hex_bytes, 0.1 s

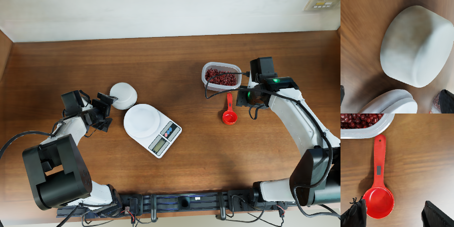R 276 738 368, 3 94 34, 99 2 -14, 45. L -235 808 362, 36 73 57, 28 -67 68, 94. Camera 864, 0 92 39, 100 0 0

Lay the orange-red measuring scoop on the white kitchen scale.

7F67DF8277F480280B8337F57F878080B7EC80800C
